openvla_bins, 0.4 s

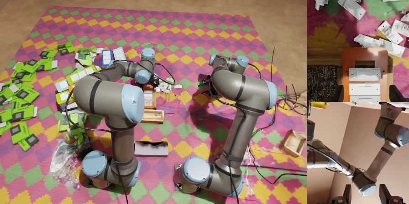R 280 -75 1032, -87 26 -42, 37 90 -21, 44. L -35 -87 1203, -1 54 84, 100 1 1, 68. Camera 1062, 2 -55 -84

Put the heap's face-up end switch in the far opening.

128 128 128 128 128 128 128 128 122 76 128 128 128 198
